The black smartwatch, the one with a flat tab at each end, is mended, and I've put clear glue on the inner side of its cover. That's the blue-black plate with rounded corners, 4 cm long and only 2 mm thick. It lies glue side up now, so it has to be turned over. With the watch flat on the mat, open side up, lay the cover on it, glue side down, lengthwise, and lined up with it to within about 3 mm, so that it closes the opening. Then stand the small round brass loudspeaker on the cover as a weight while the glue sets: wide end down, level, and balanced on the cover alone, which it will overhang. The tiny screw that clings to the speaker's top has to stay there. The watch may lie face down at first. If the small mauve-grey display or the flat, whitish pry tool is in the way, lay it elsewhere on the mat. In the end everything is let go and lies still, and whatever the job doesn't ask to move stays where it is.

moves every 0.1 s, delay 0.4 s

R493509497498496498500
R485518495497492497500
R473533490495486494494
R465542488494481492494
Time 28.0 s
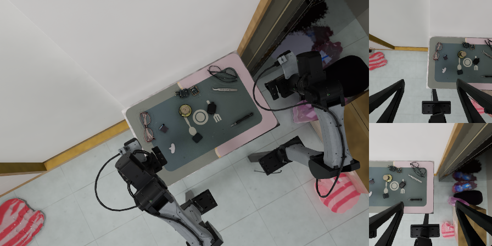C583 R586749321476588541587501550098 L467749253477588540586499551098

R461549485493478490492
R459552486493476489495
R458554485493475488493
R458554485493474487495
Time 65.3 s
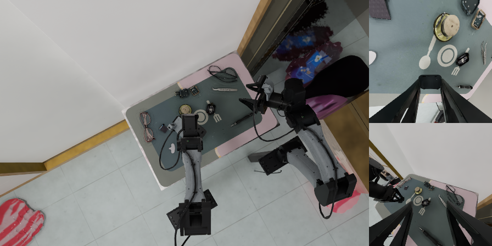C583 R558770312414539532542521588063 L516807280516594530556466575040

R475521466498470511495 L520469501523504467500
R476522466498470509495 L520469500522508468500
R476523467499469508500 L521468498522511469500
R478523467500470506500 L521468497521514472500
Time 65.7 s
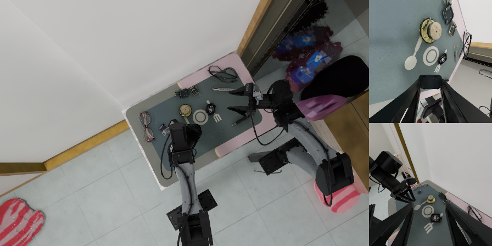C583 R545772305402517505508514599059 L517803283536576554536435567040

R479520470500470505500 L520473494517517474500
R484510478502476505500 L519479492513519477500
R490506484500482502500 L518480491512520480500
R498504488498489500500 L517480491512521483500
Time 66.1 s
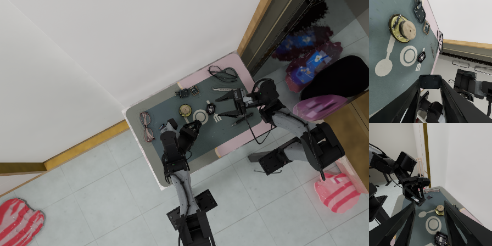C583 R534777298403505476476505597054 L518795287554545571519411542040

R501501492499493500500 L515482491510522486500
R502502495498496499500 L514485490506522489500
R501502496498497499500 L512485491505522492500
R501502497 L509483493505518495500
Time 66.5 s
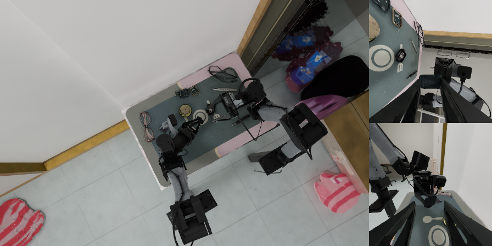C583 R528781292411501455455499589054 L520787290569518571508402517040

R501502497 L506485495503515497500
R501504497 L505493495500510498500
R501506498 L503498496500507499500
R501506498 L502498497501505500500
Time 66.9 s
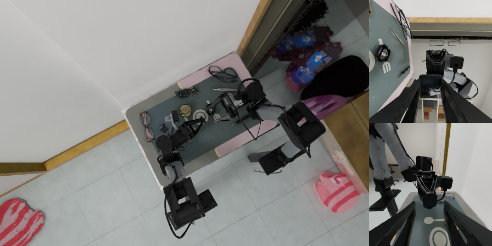C583 R528781291412500452452499588054 L523784289581503559501400503040

R501504497 L502496498502505500500
R501502497 L502493498502504501500
R501502497 L501494498501504500500
R502502497 L501492498503504501500
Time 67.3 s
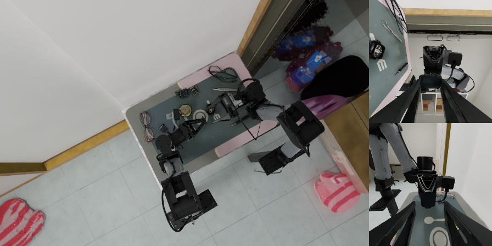C583 R528781292412500452452500588054 L524784289585501553499400504040

R502502497 L501490498504504502500
R502502497 L501492498502503501500
R502502497 L501490499504503501500
R501502497 L501488499506503502500
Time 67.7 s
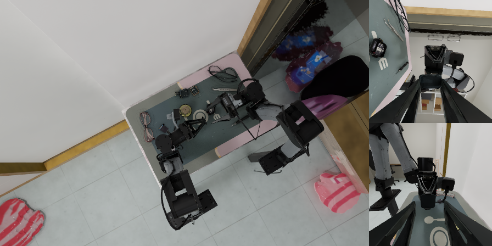C583 R528782292412500452452500588054 L524785289585501553498400505040

R501503498 L501491499503503501500
R501503498 L501493499502503501500
R501502498 L501492499502503501500
R501502498 L501492499503503501500
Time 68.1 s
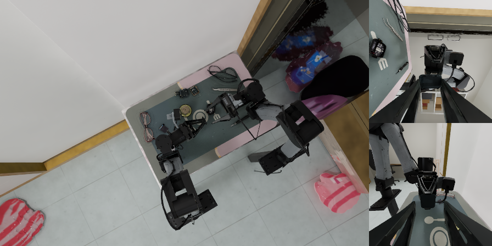C583 R528781291413500452452500587054 L524785289585501552499400504040

R501502498 L501491499504503501500
R501502498 L501491499504503501500
R501502498 L501493499501503501500
R501502498 L501494498501503500500
